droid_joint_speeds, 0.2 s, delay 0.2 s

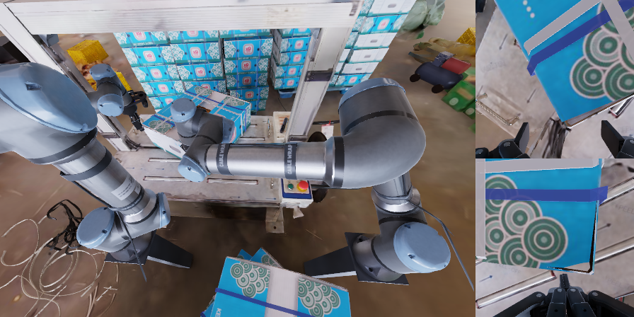R joints -13 -128 -70 -64 85 101, 326 243 149, 12 13 -98, -40 -90 -17, 0. L joints -64 -95 -115 -49 91 83, 530 589 165, 17 10 -98, -82 -54 -19, 88. Camera -115 3 757, 59 7 -80, 7 -100 -4

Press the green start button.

[0.01, 0.00, 0.01, -0.01, 0.00, 0.01, 1.00, 0.00, 0.03, 0.02, -0.05, 0.00, 0.00, 0.00]
